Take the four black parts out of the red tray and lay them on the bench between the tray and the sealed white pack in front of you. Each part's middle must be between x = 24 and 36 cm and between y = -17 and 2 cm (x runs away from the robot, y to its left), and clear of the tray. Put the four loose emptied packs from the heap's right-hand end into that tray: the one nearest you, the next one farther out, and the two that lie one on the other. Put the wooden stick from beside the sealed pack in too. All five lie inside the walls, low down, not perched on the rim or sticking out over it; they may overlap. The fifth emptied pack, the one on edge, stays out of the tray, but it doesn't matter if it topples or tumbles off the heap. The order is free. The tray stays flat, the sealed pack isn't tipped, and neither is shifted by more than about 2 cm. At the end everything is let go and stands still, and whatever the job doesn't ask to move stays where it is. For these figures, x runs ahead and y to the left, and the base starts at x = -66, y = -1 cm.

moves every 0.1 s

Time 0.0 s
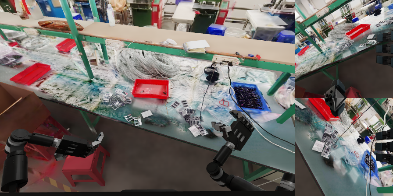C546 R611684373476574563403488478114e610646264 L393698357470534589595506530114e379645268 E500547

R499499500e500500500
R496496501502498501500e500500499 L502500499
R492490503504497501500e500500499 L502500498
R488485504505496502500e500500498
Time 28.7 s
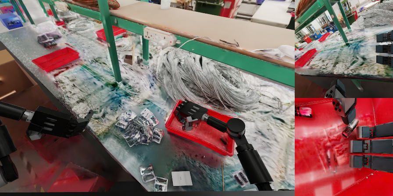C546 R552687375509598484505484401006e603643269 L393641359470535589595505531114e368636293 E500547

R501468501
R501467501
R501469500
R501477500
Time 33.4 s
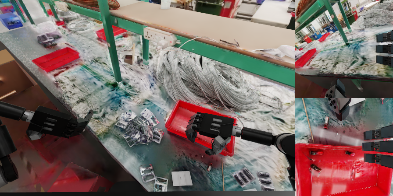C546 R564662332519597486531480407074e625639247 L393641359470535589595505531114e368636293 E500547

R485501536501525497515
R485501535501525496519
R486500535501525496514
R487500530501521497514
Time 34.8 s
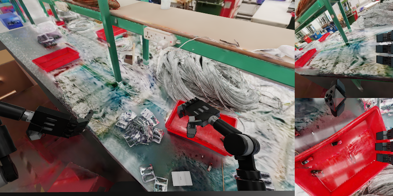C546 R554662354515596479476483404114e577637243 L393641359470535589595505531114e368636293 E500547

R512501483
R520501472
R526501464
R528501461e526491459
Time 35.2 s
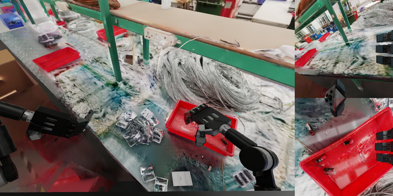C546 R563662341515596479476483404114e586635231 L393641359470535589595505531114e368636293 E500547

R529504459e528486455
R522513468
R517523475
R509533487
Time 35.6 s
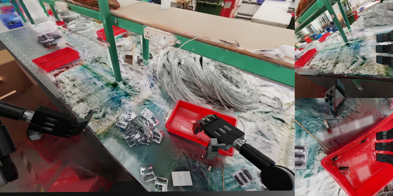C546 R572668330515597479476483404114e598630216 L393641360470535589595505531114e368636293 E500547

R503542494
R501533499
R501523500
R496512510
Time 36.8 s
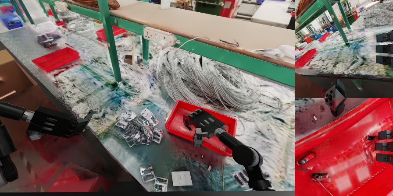C546 R565680351515596479476483404114e591639237 L393641359470535589595505531114e368636293 E500547

R499479504
R499472504501500500494
R498466509502501500494e473497514
R494473520504505501482e466495517
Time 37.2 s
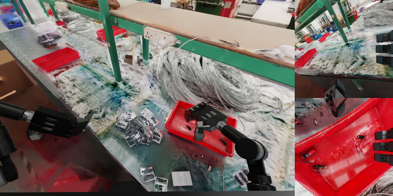C546 R564668355515597481474485405098e583638241 L393641359470535589595505531114e368636293 E500547

R489481530505507503480
R490494535506508503481
R489504536507508503477
R492515529505507502492
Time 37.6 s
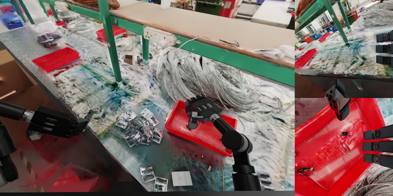C546 R560667369509599488464492407061e575637247 L393641359470535589595505531114e368636293 E500547

R494526520503505502489e499501506
R497523511502502501500
R498519504
R501511501
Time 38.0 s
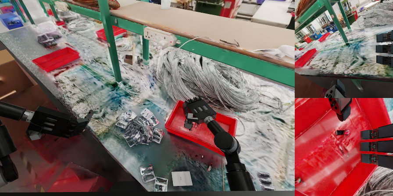C546 R558676373507599490461493408056e576637248 L393641359470535589595505531114e368636293 E500547

hold
hold
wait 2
R500501499501504500500
R501502497501508500500
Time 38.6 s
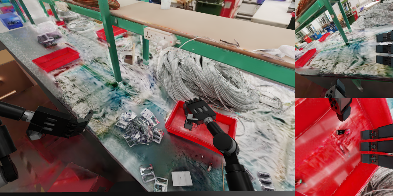C546 R559676373507599491458494410056e575637247 L393641359470535589595505531114e368636293 E500547

R500506496500509500500
R500509496499509500500
R500514498500505501500
R499519499
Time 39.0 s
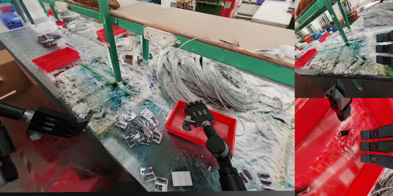C546 R559681372506599490449494414056e570634244 L393641359470535589595505531114e368636293 E500547

R500519500e511506501
R501517500e509505502
R499510500
R501503500
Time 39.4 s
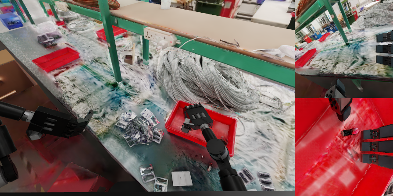C546 R558686372505599490449494414056e573636245 L393641359470535589595505531114e368636293 E500547

hold
hold
hold
R500508500497500502469
R500516500495501505469
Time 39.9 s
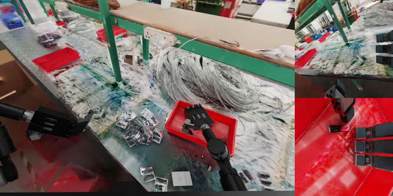C546 R559688372503599488449491414022e573636246 L393641359470535589595505531114e368636293 E500547

R500513500495501505494
R500505501496500503491
R500503500498500501496
R500502500500500500493
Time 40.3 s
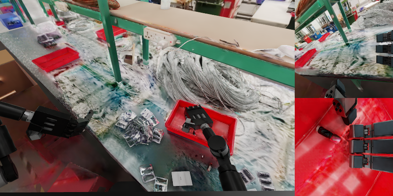C546 R558690372498599483449484415005e571635248 L393641359470535589595505531114e368636293 E500547

R501501500500500500505
hold
hold
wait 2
R500493500
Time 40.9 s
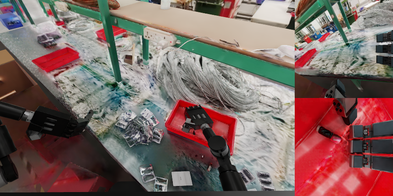C546 R559690372498598483449484415005e571635248 L393641359470535589595505531114e368636293 E500547

R500485500
R500476499
R499468500
R499467500
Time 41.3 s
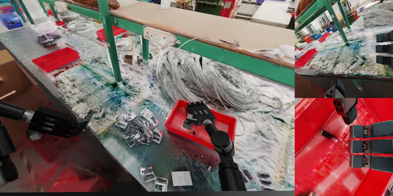C546 R559679372499598483449484415005e563630248 L393641359470535589595505531114e368636293 E500547

R498469499
R499476500
R500484500
R500493500
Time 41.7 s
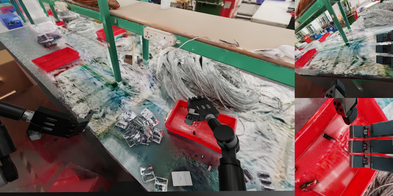C546 R559670372499598483449484415005e556626249 L393641359470535589595505531114e368636293 E500547

hold
hold
hold
R503500491500498499514
R506500482499496498514
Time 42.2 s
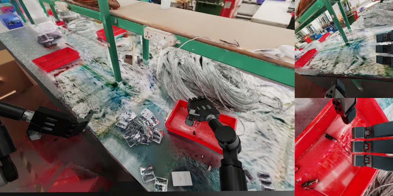C546 R560670369500598482451484414018e558627247 L393641359470535589595505531114e368636293 E500547

R510501473498494498525
R512501468498492497522
R513501467499492497527
R512501466499492497520e536512472
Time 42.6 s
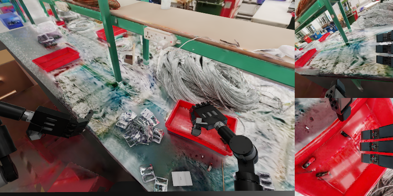C546 R564670356505598480460484410061e567630238 L393641359470535589595505531114e368636293 E500547

R512502466498492497527e540511473
R514502466498492496521
R513505466498492497527
R512506467498492497520
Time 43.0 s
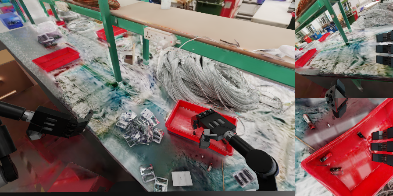C546 R570671341512597479470483406104e582632227 L393641359470535589595505531114e368636293 E500547

R509516476499494498514
R505526484499496499508e537500483
R502523492e527501491
R502520497
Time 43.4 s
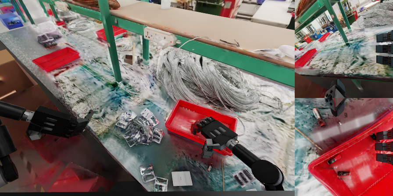C546 R572679336514597479474483405114e595632221 L393641359470535589595505531114e368636293 E500547

R505510507
R510503514
R511501516
R510501515
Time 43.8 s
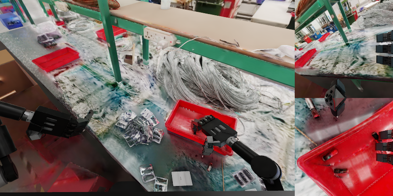C546 R575681341514597478475482405114e597635225 L393641359470535589595505531114e368636293 E500547

R506491509
R502482503500499499500
R499479503501493500494
R497477507501489501494
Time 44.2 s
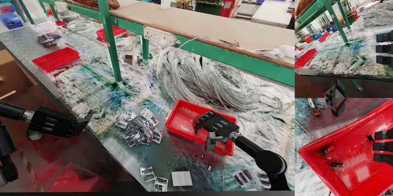C546 R575674343515597479481482403108e602637231 L393641359470535589595505531114e368636293 E500547

R496482511501484502492
R496486514502479502490
R496490516502477502491
R495494516502476503489
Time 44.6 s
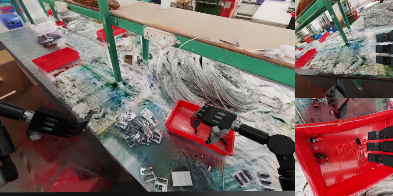C546 R573668349517598487512485402088e620640249 L393641359470535589595505531114e368636293 E500547

R495498516502475503491
R493498516502475503488
R495500516501476503492
R493500516501476504489
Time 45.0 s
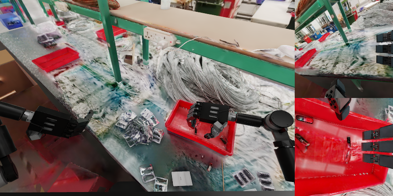C546 R571669355516599496548489413066e630638272 L393641359470535589595505531114e368636293 E500547

R494502516502476504491
R494505515501477503490
R494507513501481502496
R495512511501485503493
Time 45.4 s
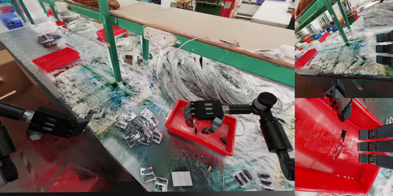C546 R569672362513599503573493432049e627633294 L393641359470535589595505531114e368636293 E500547

R497515506501491502500
R498514502500497500500
R500509500
R500502500
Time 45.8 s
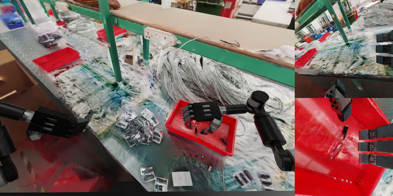C546 R568677363512599504576493436049e624630300 L393641359470535589595505531114e368636293 E500547

hold
hold
R502507499500497500500
R504513499500494500500
R504518499499496500500
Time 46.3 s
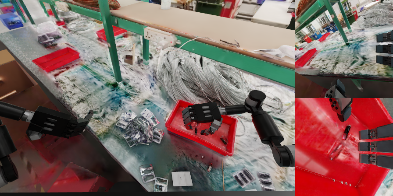C546 R569681363512599505579494440049e623628304 L393641359470535589595505531114e368636293 E500547

R502519500
R501517500
R500514500
R500507500
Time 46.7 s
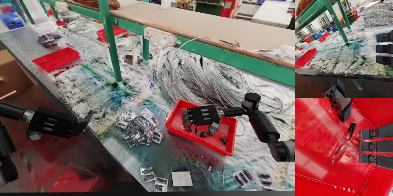C546 R569686363511599505580494440049e622627307 L393641359470535589595505531114e368636293 E500547

hold
hold
hold
R500508500497500498476
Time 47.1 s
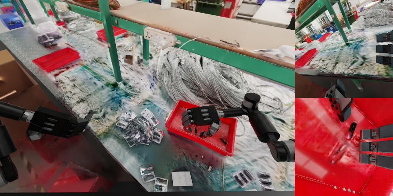C546 R570688362512599504580493440035e621626307 L393641359470535589595505531114e368636293 E500547

R500515500494500496476
R500511500495500496494
R500500500500500500500
R500500500500500500511
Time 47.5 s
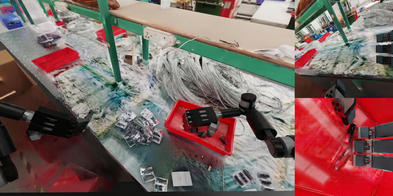C546 R570690361514599498580488441017e620625310 L393641359470535589595505531114e368636293 E500547

R499498504501500499509
R500498502
hold
hold
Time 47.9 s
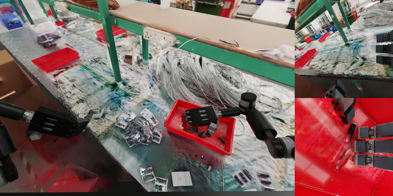C546 R569689362515599499580487441024e620625309 L393641359470535589595505531114e368636293 E500547

hold
hold
R500492500504500503511
R500485500508500505511
R504492504504500503508
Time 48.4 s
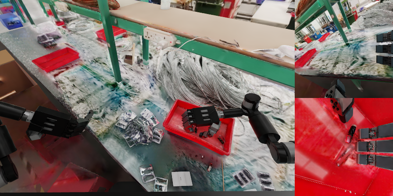C546 R570687362511599505580494440038e622627306 L393641360470535589595505531114e368636293 E500547

R507499509500500501505
R504503507
R500505503
R500504501
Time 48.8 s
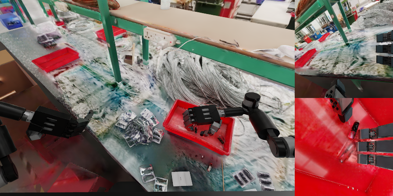C546 R571687364510599505580495440040e621624310 L393641359470535589595505531114e368636293 E500547

R500502500
R500505500498500497485
R500509500495501495485
R499507501495501496492
